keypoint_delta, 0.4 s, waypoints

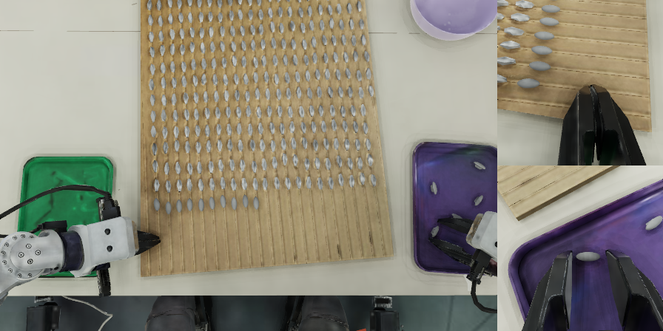R 282 707 63, -66 64 39, 51 0 86, 27. L -125 705 52, 76 64 15, 18 2 -98, 0. Camera 721, 1 98 22, 100 -1 0

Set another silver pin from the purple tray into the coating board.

R501500499507498515492498489 L498505497496505495496506495
